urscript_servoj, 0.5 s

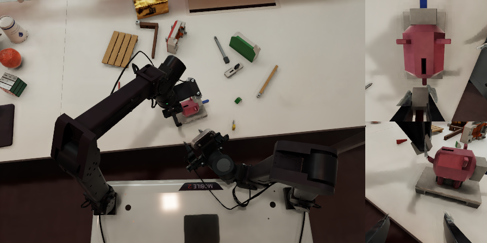R joints 72 105 19 64 32 12, 199 15 42, 74 58 -35, 62 -79 0, 60. L joints -35 101 79 -56 5 36, 292 80 90, 7 -20 -98, -95 -32 0, 18. Camera -36 55 902, 33 0 -95, -3 -100 -1
servoj([1.2653, 1.8351, 0.3286, 1.1150, 0.5664, 0.2069]) # right
rq_move(80) # right
servoj([-0.6151, 1.7565, 1.3719, -0.9797, 0.0841, 0.6261]) # left
rq_move(203) # left

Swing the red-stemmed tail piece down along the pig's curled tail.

servoj([1.2552, 1.8585, 0.3123, 1.1929, 0.5751, 0.1798]) # right
rq_move(76) # right
servoj([-0.6242, 1.7567, 1.3644, -0.9562, 0.1009, 0.6019]) # left
rq_move(255) # left
